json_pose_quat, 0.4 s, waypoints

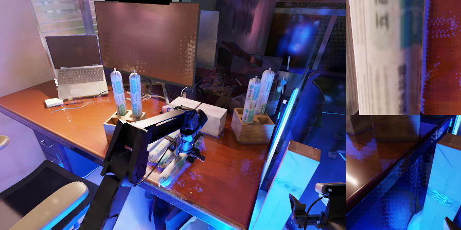R 240 -295 85, 97 4 -25, 4 -100 -1, 88. L 448 60 31, 27 9 -96, -50 -83 -22, 40. Camera -127 79 588, 85 2 -53, 2 -100 -1
{"right": {"position": [0.240, -0.295, 0.085], "rotation": [0.017, -0.789, -0.014, -0.614], "gripper": 0.088}, "left": {"position": [0.448, 0.060, 0.031], "rotation": [0.083, -0.950, 0.276, -0.119], "gripper": 0.040}}

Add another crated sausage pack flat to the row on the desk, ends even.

{"left": {"position": [0.478, 0.041, 0.032], "rotation": [0.061, -0.938, 0.283, -0.191], "gripper": 0.000}}
